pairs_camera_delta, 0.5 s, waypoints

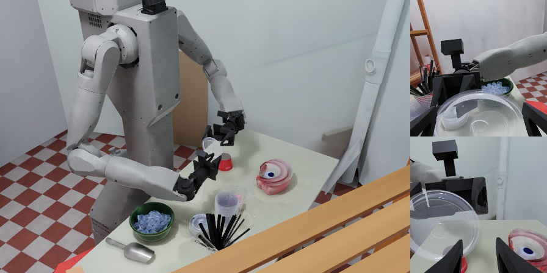R 46 84 1586, 56 -59 59, 83 31 -47, 34. L 33 19 1630, -56 41 -72, -83 -22 51, 88. Camera 1175, 0 -83 -56

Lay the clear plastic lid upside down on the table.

R: position x=+16 y=-14 z=+22 rotation rx=-0.5 ry=-0.2 rz=+0.7 grip=+1 | L: position x=+0 y=+0 z=+0 grip=-6
